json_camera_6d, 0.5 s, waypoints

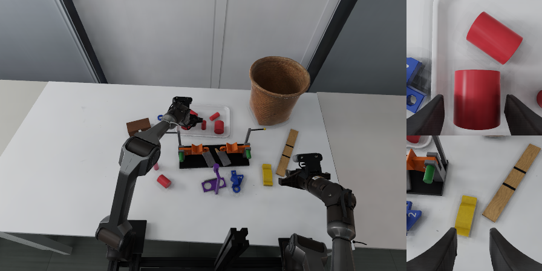R 310 127 822, -14 -12 98, 99 -9 13, 32. L -82 -63 1115, 2 12 99, 100 8 -3, 58. Camera 937, 2 -56 -83
{"right": {"position": [0.310, 0.127, 0.822], "rotation": [-0.070, -0.988, -0.136, 0.988, -0.088, 0.128], "gripper": 0.032}, "left": {"position": [-0.082, -0.063, 1.115], "rotation": [0.086, -0.990, 0.115, 0.996, 0.083, -0.031], "gripper": 0.058}}

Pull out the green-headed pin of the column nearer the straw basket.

{"right": {"position": [0.261, 0.095, 0.897], "rotation": [0.125, -0.988, 0.086, 0.877, 0.151, 0.457], "gripper": 0.031}, "left": {"position": [-0.012, -0.074, 1.019], "rotation": [0.417, -0.908, 0.035, 0.879, 0.393, -0.270], "gripper": 0.059}}
